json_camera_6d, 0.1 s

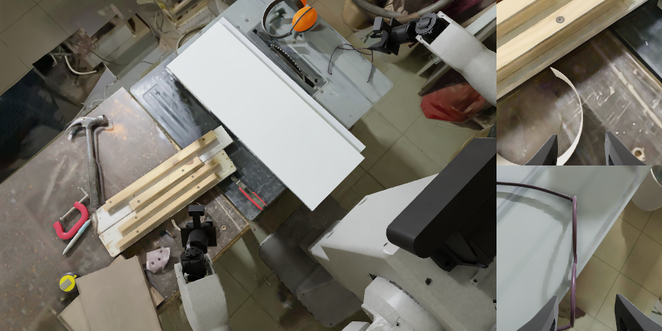R 438 -435 1181, -53 -10 84, 23 -97 3, 39. L -145 176 1061, -1 -38 92, 100 -2 0, 33. Camera 1152, 0 -19 -98
{"right": {"position": [0.438, -0.435, 1.181], "rotation": [-0.818, -0.205, -0.538, 0.225, -0.974, 0.029], "gripper": 0.039}, "left": {"position": [-0.145, 0.176, 1.061], "rotation": [-0.024, -0.923, -0.384, 1.000, -0.024, -0.003], "gripper": 0.033}}

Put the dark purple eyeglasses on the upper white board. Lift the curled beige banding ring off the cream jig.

{"right": {"position": [0.410, -0.437, 1.193], "rotation": [-0.813, -0.210, -0.544, 0.237, -0.971, 0.022], "gripper": 0.040}, "left": {"position": [-0.144, 0.155, 1.075], "rotation": [-0.042, -0.919, -0.391, 0.999, -0.047, 0.003], "gripper": 0.033}}
